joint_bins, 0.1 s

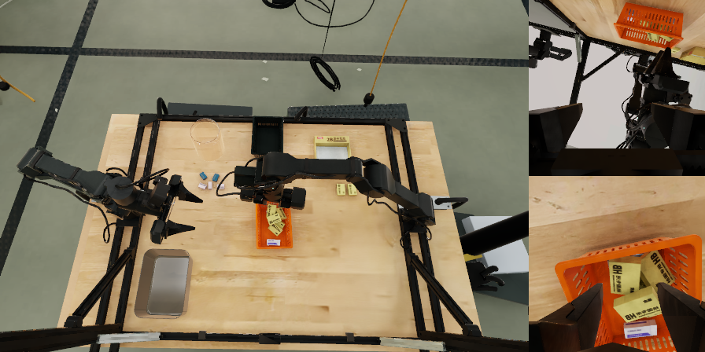R joints -4 137 129 -83 -4 95, 14 1 85, -5 -1 -100, -15 -99 2, 37. L joints -20 20 14 -6 -11 -17, -57 211 200, -15 -97 -21, 96 -10 -25, 80. Camera -295 25 1009, 40 0 -92, 2 -100 0

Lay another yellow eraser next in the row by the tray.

128 129 131 127 128 129 121 128 128 128 128 128 128 255
